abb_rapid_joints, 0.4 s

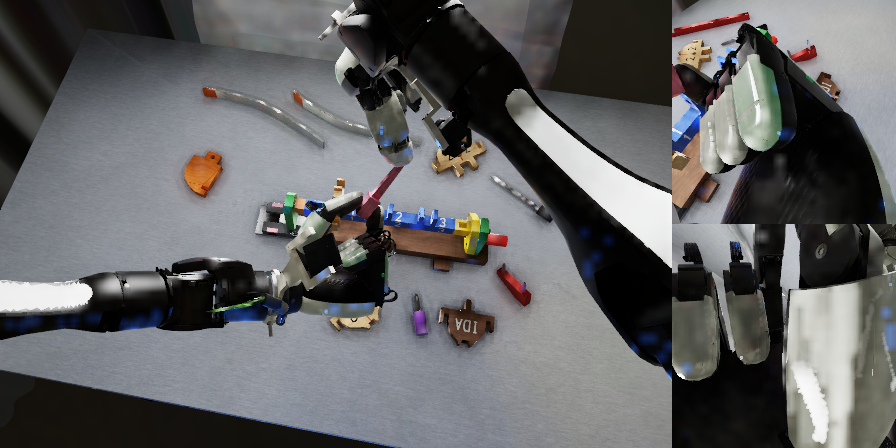R joints 8 -112 107 -14 -69 -55, 487 -6 216, -52 2 -85, -84 -19 51, 18, tips 39 95 67, 42 55 74, 24 77 -1, 40 74 -13, 55 71 -26. L joints 46 -61 53 -136 25 -17, 442 20 154, 98 -20 -4, -19 -85 -48, 13, tips 21 -90 81, 23 -53 86, 15 -74 14, 32 -73 3, 49 -72 -7. Camera 152 16 750, 40 6 -92, 14 -99 0
T_ROB_R: MoveAbsJ [7.9,-112.1,106.5,-14.3,-69.1,-55.0], vmax, fine, tool0;
T_ROB_R: g_MoveTo 17.8;
T_ROB_R: Set_thumb [38.8,95.2,67.2];
T_ROB_R: Set_index [42.3,55.0,74.4];
T_ROB_R: Set_middle [23.9,77.0,-0.6];
T_ROB_R: Set_ring [39.7,74.1,-13.3];
T_ROB_R: Set_little [54.9,71.3,-26.0];
T_ROB_L: MoveAbsJ [45.7,-61.0,53.4,-136.4,25.3,-17.5], vmax, fine, tool0;
T_ROB_L: g_MoveTo 13.1;
T_ROB_L: Set_thumb [20.6,-90.1,81.0];
T_ROB_L: Set_index [22.5,-53.0,85.5];
T_ROB_L: Set_middle [15.5,-73.6,13.5];
T_ROB_L: Set_ring [32.0,-73.4,2.7];
T_ROB_L: Set_little [49.1,-72.4,-6.8];

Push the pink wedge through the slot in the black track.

T_ROB_R: MoveAbsJ [9.5,-112.8,107.7,-14.1,-69.7,-55.4], vmax, fine, tool0;
T_ROB_R: g_MoveTo 68.0;
T_ROB_R: Set_thumb [38.0,112.1,69.9];
T_ROB_R: Set_index [41.7,38.9,79.5];
T_ROB_R: Set_ring [39.6,74.1,-13.4];
T_ROB_L: MoveAbsJ [59.3,-53.2,45.5,-146.0,36.8,-24.8], vmax, fine, tool0;
T_ROB_L: g_MoveTo 0.0;
T_ROB_L: Set_thumb [20.6,-90.2,81.0];
T_ROB_L: Set_ring [32.0,-73.4,2.8];
